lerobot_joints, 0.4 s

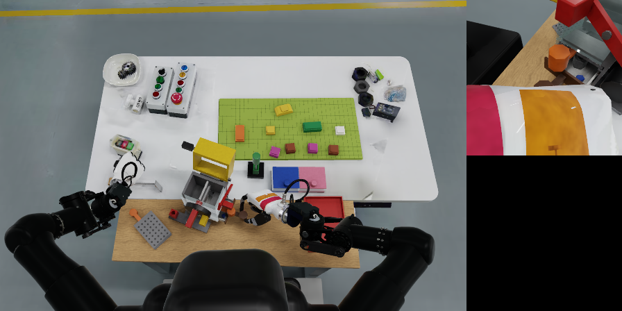R joints 56 -35 -3 105 -71 -12 -19, 321 -38 84, -34 78 -53, 91 40 0, 25, tips -71 112 181, -80 167 200, -69 120 145, -87 120 134, -108 124 127. L joints -81 44 40 -86 112 1 26, 447 352 45, -4 33 -94, 94 -31 -15, 34, tips -1 139 171, 4 196 183, 17 144 132, 32 153 122, 53 161 116. Camera 19 -29 1207, 41 2 -91, 2 -100 -2
{"right_j1.pos": 56.5, "right_j2.pos": -35.5, "right_j3.pos": -2.6, "right_j4.pos": 105.1, "right_j5.pos": -70.7, "right_j6.pos": -11.6, "right_j7.pos": -19.1, "right_grip.pos": 27, "right_thumb_x.pos": -70.8, "right_thumb_y.pos": 111.6, "right_thumb_z.pos": 181.1, "right_index_x.pos": -79.9, "right_index_y.pos": 166.6, "right_index_z.pos": 200.2, "right_middle_x.pos": -69.2, "right_middle_y.pos": 119.9, "right_middle_z.pos": 144.6, "right_ring_x.pos": -87.2, "right_ring_y.pos": 119.6, "right_ring_z.pos": 134.3, "right_little_x.pos": -108.0, "right_little_y.pos": 124.3, "right_little_z.pos": 126.6, "left_j1.pos": -81.3, "left_j2.pos": 44.2, "left_j3.pos": 40.0, "left_j4.pos": -86.5, "left_j5.pos": 112.3, "left_j6.pos": 0.9, "left_j7.pos": 25.6, "left_grip.pos": 36, "left_thumb_x.pos": -0.9, "left_thumb_y.pos": 138.6, "left_thumb_z.pos": 171.4, "left_index_x.pos": 4.2, "left_index_y.pos": 196.5, "left_index_z.pos": 183.3, "left_middle_x.pos": 16.6, "left_middle_y.pos": 143.7, "left_middle_z.pos": 131.8, "left_ring_x.pos": 32.3, "left_ring_y.pos": 152.7, "left_ring_z.pos": 122.4, "left_little_x.pos": 53.1, "left_little_y.pos": 161.3, "left_little_z.pos": 116.1}

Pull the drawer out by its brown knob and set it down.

{"right_j1.pos": 54.8, "right_j2.pos": -42.1, "right_j3.pos": -3.8, "right_j4.pos": 108.2, "right_j5.pos": -72.2, "right_j6.pos": -12.1, "right_j7.pos": -15.3, "right_grip.pos": 12, "right_thumb_x.pos": -70.8, "right_thumb_y.pos": 111.6, "right_thumb_z.pos": 181.1, "right_index_x.pos": -79.9, "right_index_y.pos": 166.6, "right_index_z.pos": 200.2, "right_middle_x.pos": -69.2, "right_middle_y.pos": 119.9, "right_middle_z.pos": 144.6, "right_ring_x.pos": -87.2, "right_ring_y.pos": 119.6, "right_ring_z.pos": 134.3, "right_little_x.pos": -108.0, "right_little_y.pos": 124.3, "right_little_z.pos": 126.6, "left_j1.pos": -81.3, "left_j2.pos": 44.2, "left_j3.pos": 40.0, "left_j4.pos": -86.5, "left_j5.pos": 112.3, "left_j6.pos": 0.9, "left_j7.pos": 25.6, "left_grip.pos": 40, "left_thumb_x.pos": -0.9, "left_thumb_y.pos": 139.3, "left_thumb_z.pos": 171.2, "left_index_x.pos": 4.2, "left_index_y.pos": 196.4, "left_index_z.pos": 183.3, "left_middle_x.pos": 16.6, "left_middle_y.pos": 143.7, "left_middle_z.pos": 131.8, "left_ring_x.pos": 32.3, "left_ring_y.pos": 152.7, "left_ring_z.pos": 122.3, "left_little_x.pos": 53.1, "left_little_y.pos": 161.3, "left_little_z.pos": 116.1}
